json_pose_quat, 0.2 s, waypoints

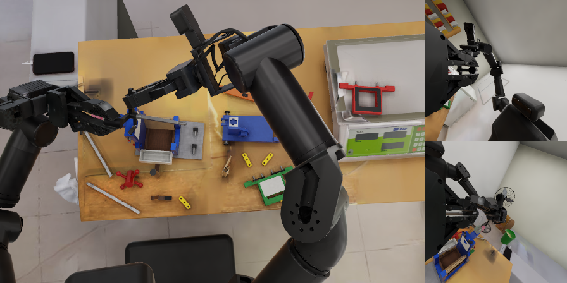R 471 -27 355, -15 90 -41, 59 -25 -77, 11. L 421 13 367, -40 -86 31, -77 13 -63, 21. Camera 206 -187 1113, 21 -1 -98, -6 -100 0
{"right": {"position": [0.471, -0.027, 0.355], "rotation": [0.531, -0.784, -0.304, -0.109], "gripper": 0.011}, "left": {"position": [0.421, 0.013, 0.367], "rotation": [0.485, 0.118, -0.574, 0.649], "gripper": 0.021}}

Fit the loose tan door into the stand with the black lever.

{"right": {"rotation": [0.530, -0.784, -0.304, -0.109], "gripper": 0.026}, "left": {"position": [0.420, 0.012, 0.366], "rotation": [0.487, 0.117, -0.574, 0.648], "gripper": 0.000}}
